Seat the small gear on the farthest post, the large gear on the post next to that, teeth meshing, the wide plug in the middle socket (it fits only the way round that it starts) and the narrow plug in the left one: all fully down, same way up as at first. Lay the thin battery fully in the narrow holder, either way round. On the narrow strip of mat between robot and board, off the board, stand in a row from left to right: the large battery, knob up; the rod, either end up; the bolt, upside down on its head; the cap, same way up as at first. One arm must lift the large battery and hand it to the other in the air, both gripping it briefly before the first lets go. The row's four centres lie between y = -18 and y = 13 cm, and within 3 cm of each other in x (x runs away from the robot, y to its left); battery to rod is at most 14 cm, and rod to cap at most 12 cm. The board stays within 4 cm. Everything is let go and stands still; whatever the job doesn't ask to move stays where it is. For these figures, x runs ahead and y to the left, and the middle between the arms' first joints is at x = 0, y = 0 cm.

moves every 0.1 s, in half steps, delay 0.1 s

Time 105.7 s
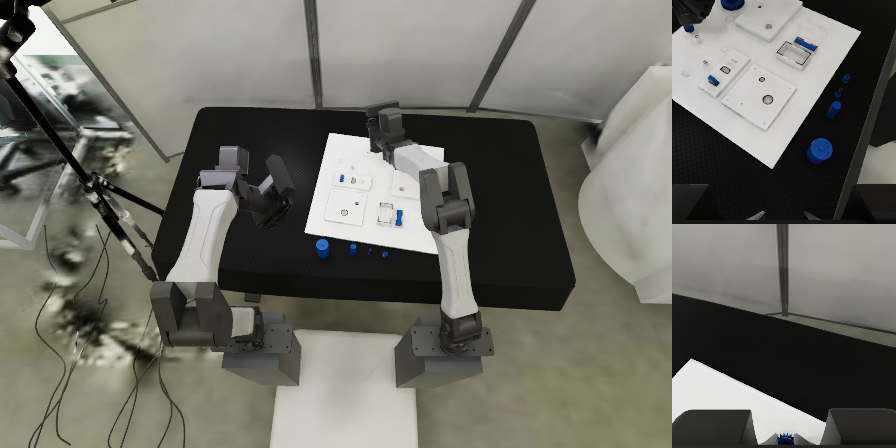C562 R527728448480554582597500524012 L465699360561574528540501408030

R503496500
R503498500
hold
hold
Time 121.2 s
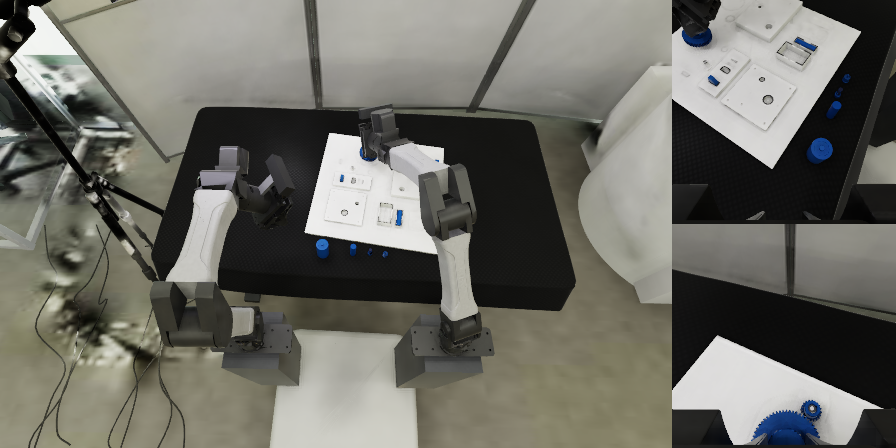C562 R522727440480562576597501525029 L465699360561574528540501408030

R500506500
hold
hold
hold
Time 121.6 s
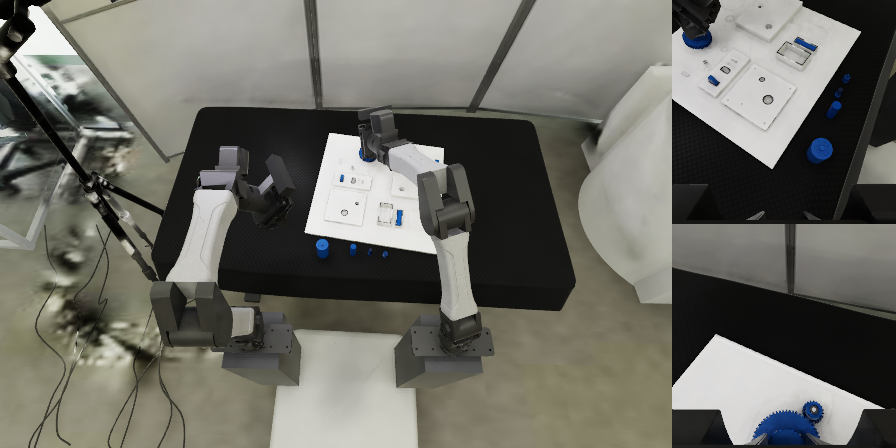C562 R522728440480562576597501525029 L465699360561574528540501408030

hold
R502496499
hold
hold
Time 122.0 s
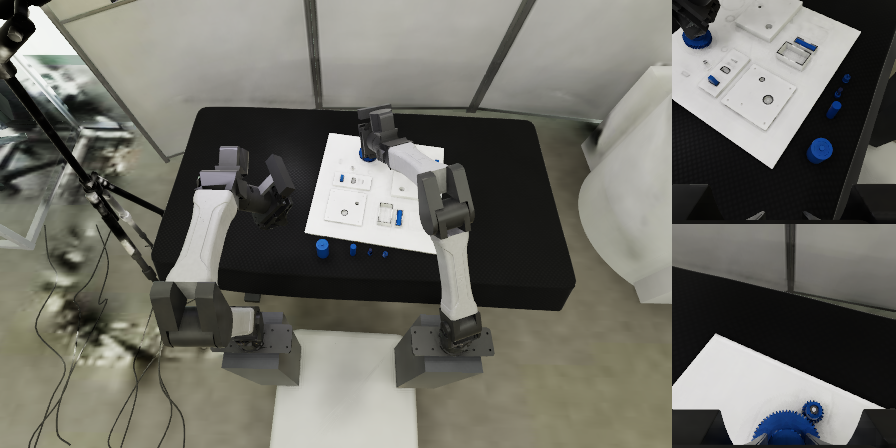C562 R522728440480563575597501525029 L465699360561574528540501408030

R502502499
R500506500
R502508499497500500490
R500512497496500498490
R500514497493500497490
R502516496492500499490
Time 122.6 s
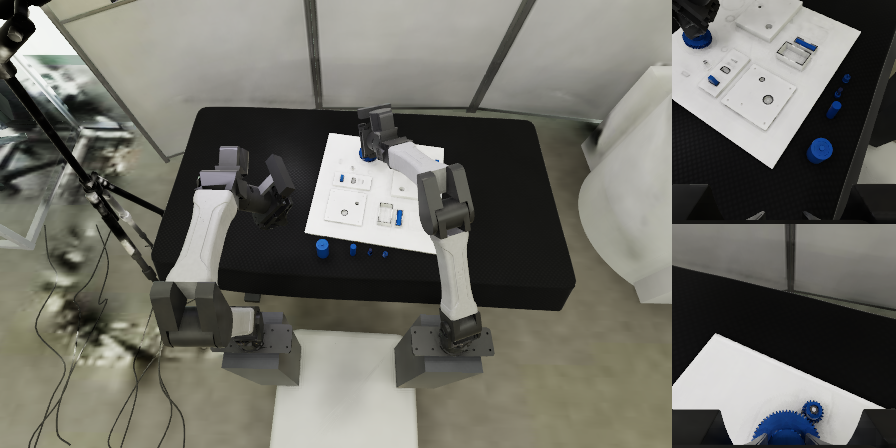C562 R522728440480564575597501525029 L465699360561574528540501408030

R502516496490500497490
R502514496489500495490
R500514497488500497490
R502514496486500495490
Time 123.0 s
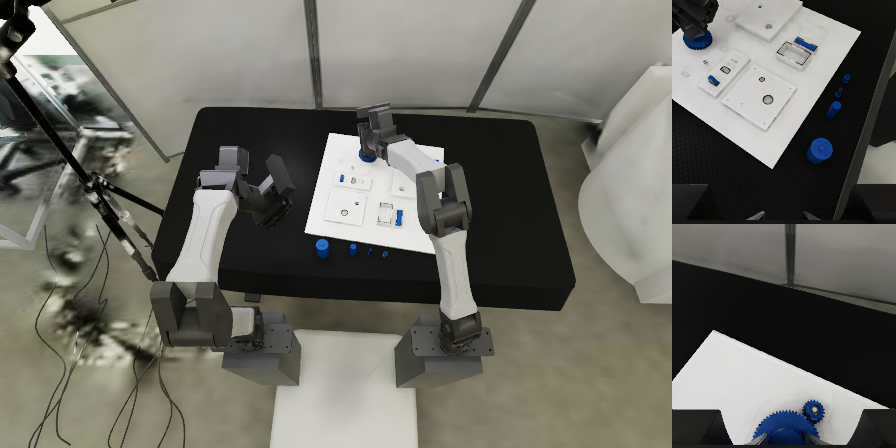C562 R522730440481567572597500525029 L465699360561574528540501408030

R502512496486500495490
R502512496488500497490
R500510497488500497490
R500510497488500497490
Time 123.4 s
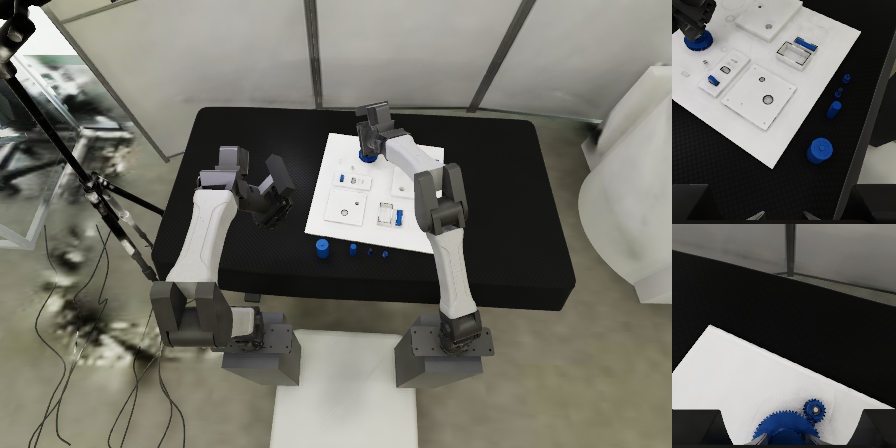C562 R522730440482571568597500525029 L465699360561574528540501408030

R502510499490500497490
R500506500490500497490
R500504500493500497490
R500502503
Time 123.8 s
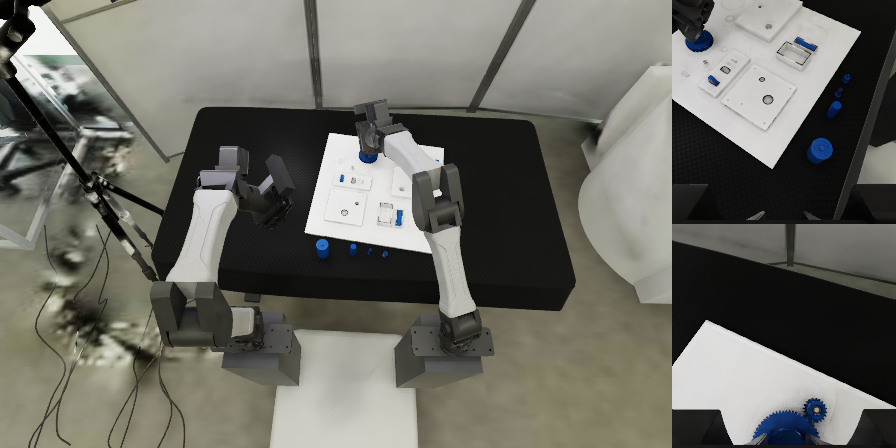C562 R522731441484575564597500525029 L465699360561574528540501408030

hold
hold
hold
hold
